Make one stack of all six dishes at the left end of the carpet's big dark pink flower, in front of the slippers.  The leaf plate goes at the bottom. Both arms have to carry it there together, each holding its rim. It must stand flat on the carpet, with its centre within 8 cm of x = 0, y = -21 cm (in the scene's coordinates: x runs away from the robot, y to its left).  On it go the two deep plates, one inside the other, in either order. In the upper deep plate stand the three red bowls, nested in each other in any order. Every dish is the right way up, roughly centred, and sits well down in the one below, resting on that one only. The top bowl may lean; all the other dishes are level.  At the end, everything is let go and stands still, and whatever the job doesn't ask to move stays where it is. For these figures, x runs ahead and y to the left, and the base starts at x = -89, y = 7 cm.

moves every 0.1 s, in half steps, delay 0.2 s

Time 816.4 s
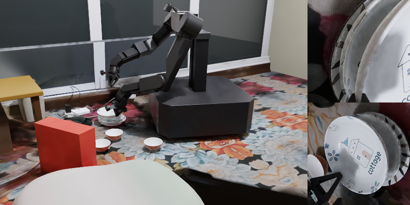C520 R422663788482580443524559577028e486595860 L438700738473590535446456572004e509624686

L485482508503500505496
L484480510505500505496
L482480510505500505497
L488490514503500507496
L492500517503502508496
L497514520503502507496
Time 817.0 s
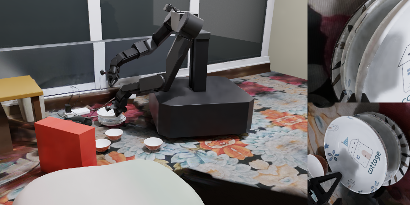C520 R422663788482580443524559577028e486595860 L437700738472589535447455572004e509624687

L506526517
L506522513
L503516508
L499504510
L498498512
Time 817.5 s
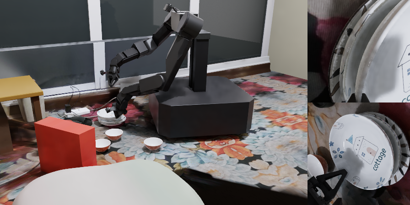C520 R422663788482580443524559577028e486595860 L438705739471589535447455572004e509625689

L496492516
L496492516
L496492514
L496492514
L494492511
L494492511
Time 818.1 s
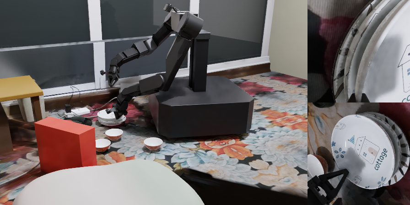C520 R422663788482580443524559577028e486595860 L438705739471589535448455572004e509625689

L497494510
L497494510
L497494510
L497494510
L497494510
L497494508
L497494508
L497494506
L497494506
L497494506
L497496504
L497496504
hold
L498498502
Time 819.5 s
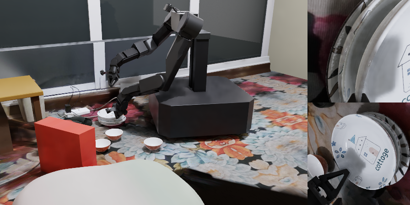C520 R422663788482580443524559577028e486595860 L438705740471589536448454572004e509625689

L497498504
L498498502
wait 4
L500506500498500502496
L501514496
L502522498
L507528493
L507524491497498495496
L502514488
L499506494498498498526
